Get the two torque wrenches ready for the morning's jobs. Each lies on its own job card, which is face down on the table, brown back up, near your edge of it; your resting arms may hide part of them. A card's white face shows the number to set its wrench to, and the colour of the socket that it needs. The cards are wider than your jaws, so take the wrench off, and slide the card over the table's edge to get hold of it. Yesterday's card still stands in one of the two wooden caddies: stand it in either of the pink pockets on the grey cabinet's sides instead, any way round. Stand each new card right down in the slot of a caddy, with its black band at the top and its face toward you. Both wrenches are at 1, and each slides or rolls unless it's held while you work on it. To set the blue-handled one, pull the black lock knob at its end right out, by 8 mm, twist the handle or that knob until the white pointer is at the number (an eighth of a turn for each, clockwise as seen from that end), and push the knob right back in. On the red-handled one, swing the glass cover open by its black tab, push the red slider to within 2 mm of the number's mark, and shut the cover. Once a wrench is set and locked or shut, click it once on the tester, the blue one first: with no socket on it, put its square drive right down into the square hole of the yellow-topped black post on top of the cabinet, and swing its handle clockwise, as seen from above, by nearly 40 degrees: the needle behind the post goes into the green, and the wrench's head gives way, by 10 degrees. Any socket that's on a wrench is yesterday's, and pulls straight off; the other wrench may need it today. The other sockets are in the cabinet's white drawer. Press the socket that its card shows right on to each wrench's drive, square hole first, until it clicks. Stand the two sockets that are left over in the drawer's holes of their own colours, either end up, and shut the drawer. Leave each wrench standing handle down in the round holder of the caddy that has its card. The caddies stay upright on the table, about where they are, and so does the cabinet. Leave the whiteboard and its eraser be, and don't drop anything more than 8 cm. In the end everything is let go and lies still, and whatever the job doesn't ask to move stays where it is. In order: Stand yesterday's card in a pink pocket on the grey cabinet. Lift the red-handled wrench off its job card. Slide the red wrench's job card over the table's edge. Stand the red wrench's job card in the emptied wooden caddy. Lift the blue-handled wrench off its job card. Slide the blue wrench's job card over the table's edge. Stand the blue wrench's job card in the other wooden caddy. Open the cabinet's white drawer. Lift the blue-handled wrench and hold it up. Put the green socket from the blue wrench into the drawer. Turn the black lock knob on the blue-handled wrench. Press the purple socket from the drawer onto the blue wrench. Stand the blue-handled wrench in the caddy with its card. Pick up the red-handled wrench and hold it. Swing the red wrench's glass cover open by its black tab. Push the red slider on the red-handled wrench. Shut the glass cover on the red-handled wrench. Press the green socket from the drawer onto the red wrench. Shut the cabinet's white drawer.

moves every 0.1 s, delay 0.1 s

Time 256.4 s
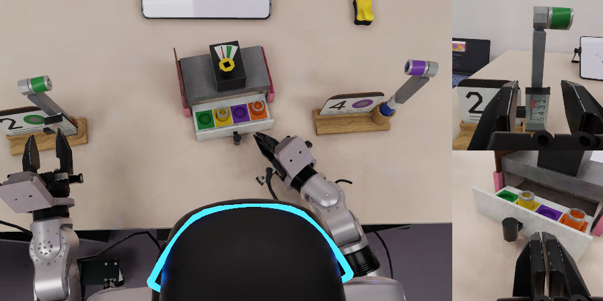C574 R518659301436525572574494568000e558646226 L431634294481491598598497519038e446639207

R502508496492502502500
R502504496497501501500
R501503497
R501503497
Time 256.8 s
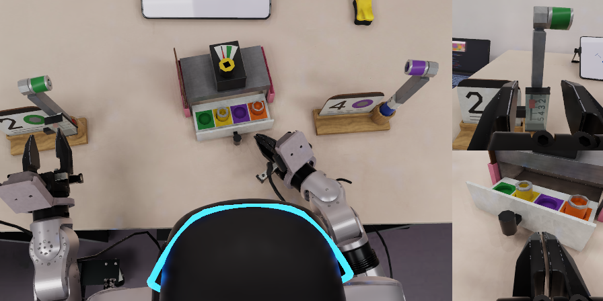C574 R518660301436530571575501566000e557646227 L431634294481491598598497519038e446639207

R501504496
R501503497
R500501498
hold
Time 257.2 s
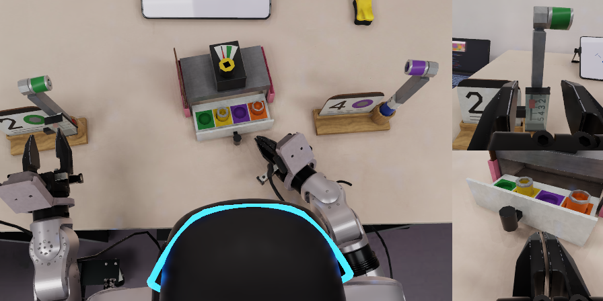C574 R518661300436530571575503566000e557646227 L431634294481491598598497519038e446639207

hold
R499500509
R498499519
R497501525
R498503525
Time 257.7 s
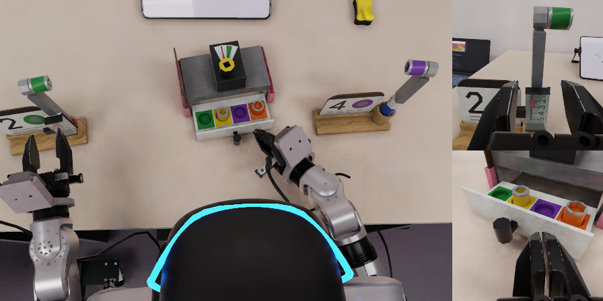C574 R517660304436529571575501567000e557647231 L431634294481491598598497519038e446639207

R498503525499500500500
R498502525
R499502524
R499501523
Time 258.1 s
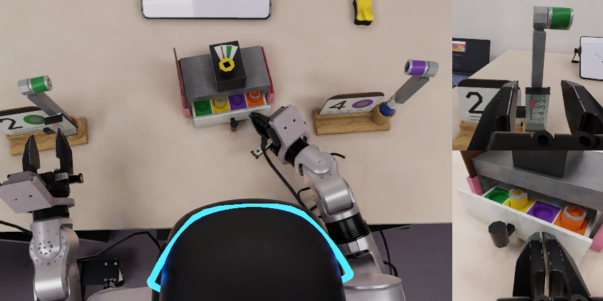C574 R516660313436530570574501567000e555647240 L431634294481491598598497519038e446639207

R499501520
R499501517
R500500511
R501500506
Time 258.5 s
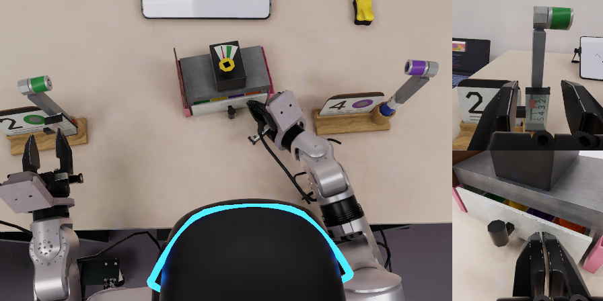C574 R515661319436530570574502567000e553646245 L431634294481491598598497519038e446639207

R501499503
R500498503
R500497503
R500497503
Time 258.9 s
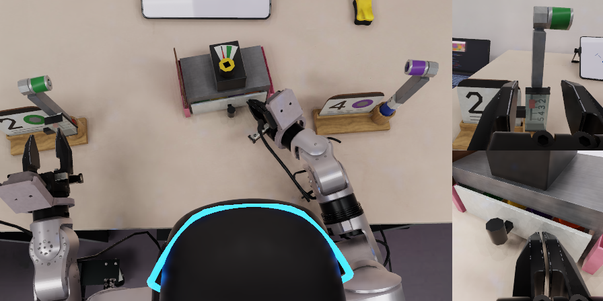C574 R515661320436531570574502567000e553646246 L431634294481491598598497519038e446639207

R500497502
hold
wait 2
R500500503
R499500506
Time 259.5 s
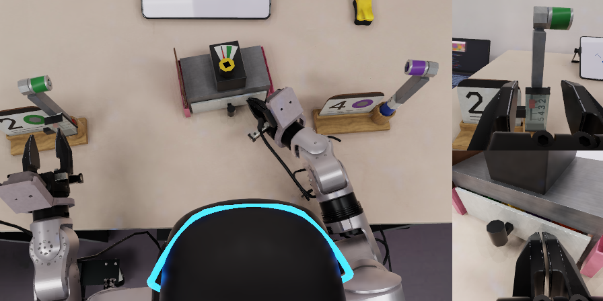C574 R515660320436530571574502567000e553645247 L431634294481491598598497519038e446639207

R499500505
R500500500500500500500
R500500500
R500499500
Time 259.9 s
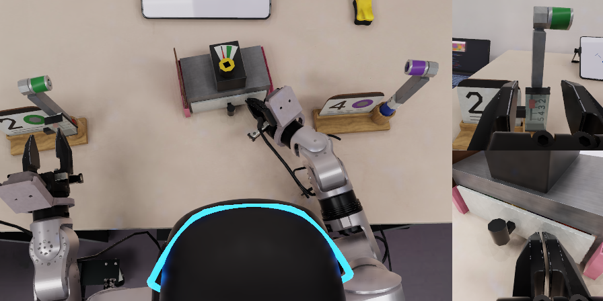C574 R515661320434531569573503568000e553645247 L431634294481491598598497519038e446639207

hold
R506493492
R513487485
R516482479499499500540
R517479478499499501540
R517479476500499501540
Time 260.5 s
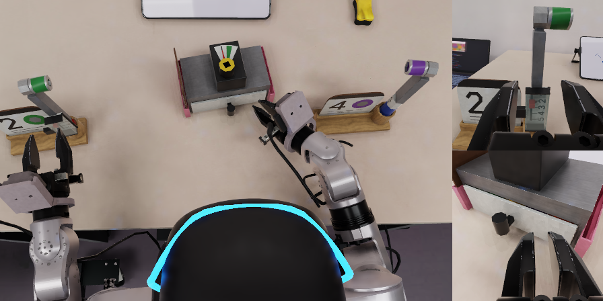C574 R519657316436531570574502567020e557645243 L431634294481491598598497519038e446639207

R518479475500499501520
R511485484500499501507
R504492493
R501499498
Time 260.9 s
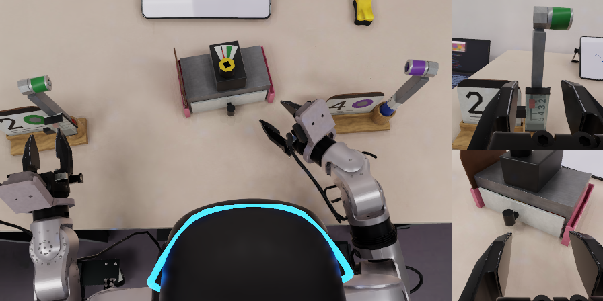C574 R525651310435530570574502568049e561644238 L431634294481491598598497519038e446639207

R501501498
R501501498
R501501498
R501502499
R501502499
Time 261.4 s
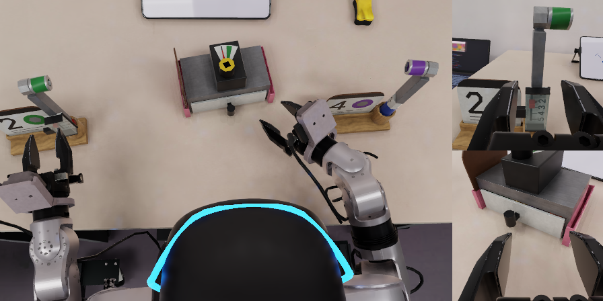C574 R525650309435530569573503568049e561644238 L431634294481491598598497519038e446639207

hold
hold
hold
hold
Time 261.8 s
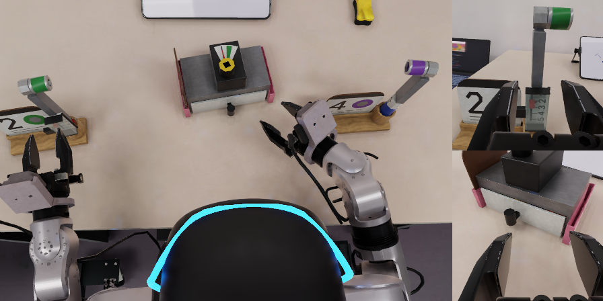C574 R525651309435530569573503568049e561644238 L431634294481491598598497519038e446639207

hold
hold
hold
hold
